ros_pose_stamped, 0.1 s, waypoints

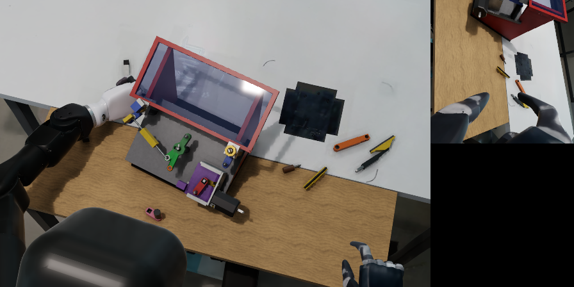R 321 -296 218, 63 49 -60, 71 -5 70, 33, tips 2 88 169, 1 141 182, -12 97 120, -32 101 120, -51 103 119. L 626 292 8, 79 37 -49, 40 -92 -5, 29, tips -13 109 156, -14 161 161, 5 116 106, 20 117 104, 41 119 105. Camera -16 -147 1315, 39 13 -91, 31 -95 0
right_pose: {position: {x: 0.3209, y: -0.2958, z: 0.2177}, orientation: {x: 0.578, y: 0.684, z: 0.436, w: 0.092}}
right_gripper: {position: 0.0335}
right_thumb: {thumb_x: 0.0017, thumb_y: 0.0881, thumb_z: 0.1686}
right_index: {index_x: 0.0011, index_y: 0.1411, index_z: 0.1820}
right_middle: {middle_x: -0.0120, middle_y: 0.0967, middle_z: 0.1201}
right_ring: {ring_x: -0.0321, ring_y: 0.1007, ring_z: 0.1196}
right_little: {little_x: -0.0507, little_y: 0.1035, little_z: 0.1187}
left_pose: {position: {x: 0.6262, y: 0.2923, z: 0.0081}, orientation: {x: -0.847, y: -0.165, z: -0.490, w: 0.124}}
left_gripper: {position: 0.0293}
left_thumb: {thumb_x: -0.0132, thumb_y: 0.1085, thumb_z: 0.1560}
left_index: {index_x: -0.0138, index_y: 0.1610, index_z: 0.1613}
left_middle: {middle_x: 0.0047, middle_y: 0.1159, middle_z: 0.1063}
left_ring: {ring_x: 0.0201, ring_y: 0.1165, ring_z: 0.1036}
left_little: {little_x: 0.0411, little_y: 0.1194, little_z: 0.1045}

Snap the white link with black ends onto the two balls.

right_pose: {position: {x: 0.3210, y: -0.2954, z: 0.2176}, orientation: {x: 0.576, y: 0.685, z: 0.436, w: 0.094}}
right_gripper: {position: 0.0384}
right_thumb: {thumb_x: 0.0016, thumb_y: 0.0887, thumb_z: 0.1684}
right_index: {index_x: 0.0011, index_y: 0.1399, index_z: 0.1818}
left_pose: {position: {x: 0.6253, y: 0.2917, z: 0.0063}, orientation: {x: -0.849, y: -0.163, z: -0.488, w: 0.123}}
left_gripper: {position: 0.0142}
left_thumb: {thumb_x: -0.0131, thumb_y: 0.1095, thumb_z: 0.1557}
left_index: {index_x: -0.0133, index_y: 0.1556, index_z: 0.1605}
